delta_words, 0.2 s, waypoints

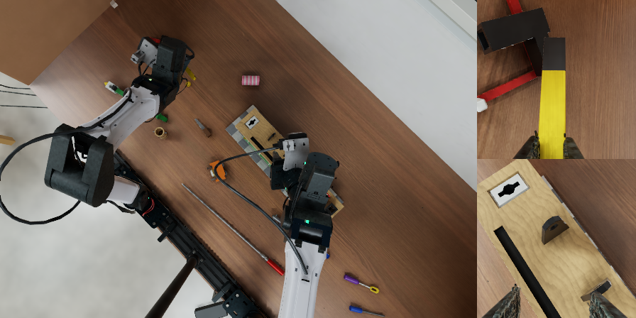R 107 714 85, -15 76 63, 99 9 13, 37. L -190 796 388, -8 68 73, 54 -58 60, 14. Camera 911, -1 99 11, 100 1 0

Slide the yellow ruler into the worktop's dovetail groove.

R left 3 up 48 away 1 tipaway 13 ccw 20 tipright 7 close 1 L right 80 up 45 near 22 tipaway 3 cw 13 tipright 21 close 14
